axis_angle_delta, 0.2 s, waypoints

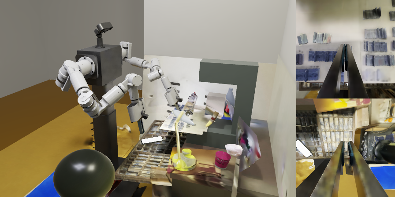R 444 -348 42, 21 -1 -98, -1 -100 0, 8. L 580 48 15, 45 0 -89, 0 -100 0, 1. Camera 939 -1617 742, -32 88 -34, 94 34 0

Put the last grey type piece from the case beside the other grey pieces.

right position: 0.0 0.2 0.1; rotation: 0.56 -0.22 0.80 0.5; gripper: 0.6
left position: 0.1 0.0 0.0; rotation: -0.49 0.62 -0.61 0.2; gripper: 1.4
